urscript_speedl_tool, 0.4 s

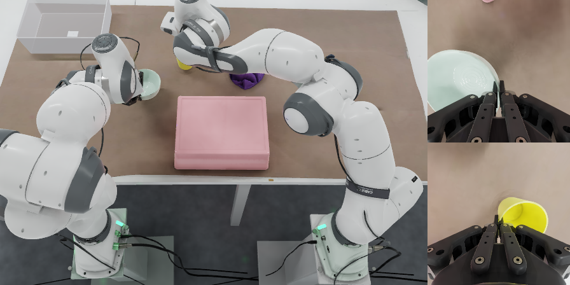R -83 1033 854, -7 99 14, -42 -16 89, 3. L -256 1049 701, 6 98 17, -32 18 -93, 6. Camera 1121, 1 89 45, 100 -1 0

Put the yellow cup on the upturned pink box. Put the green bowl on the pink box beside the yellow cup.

speedl(in_tool([-0.006, -0.017, -0.085, 0.00, 0.00, 0.01]), a=5) # right
rq_move(255) # right
speedl(in_tool([0.027, -0.005, -0.081, 0.00, 0.00, 0.00]), a=5) # left
rq_move(254) # left
